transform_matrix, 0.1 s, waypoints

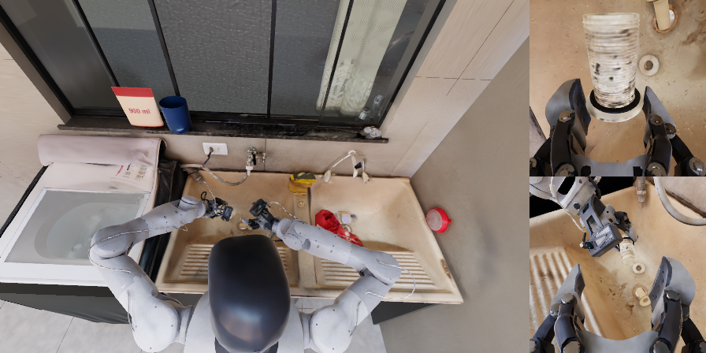R 433 30 396, 50 83 -24, 86 -52 0, 77. L 543 170 246, 48 -48 -73, -71 27 -65, 60. Camera -86 -35 1292, 63 -1 -78, 3 -100 3
right matrix: 0.127 0.857 0.500 0.433 0.209 -0.516 0.831 0.030 0.970 -0.001 -0.245 0.396; gripper: 0.077
left matrix: -0.513 -0.710 0.482 0.543 -0.832 0.274 -0.482 0.170 0.210 -0.649 -0.731 0.246; gripper: 0.060

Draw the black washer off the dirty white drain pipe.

right matrix: 0.117 0.857 0.502 0.436 0.186 -0.515 0.837 0.035 0.975 -0.005 -0.220 0.395; gripper: 0.076
left matrix: -0.536 -0.630 0.562 0.534 -0.821 0.235 -0.520 0.165 0.195 -0.741 -0.643 0.279; gripper: 0.040
